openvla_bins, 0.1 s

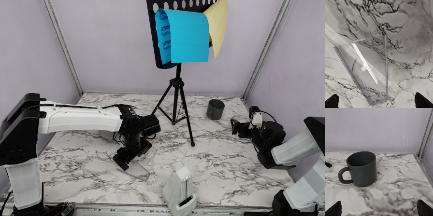R 385 61 750, -8 -51 85, 100 -3 8, 94. L -114 211 633, -6 73 69, 66 -49 57, 94. Camera 633, 2 -77 -64

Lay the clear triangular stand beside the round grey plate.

128 128 128 128 128 128 255 128 128 128 128 128 128 255
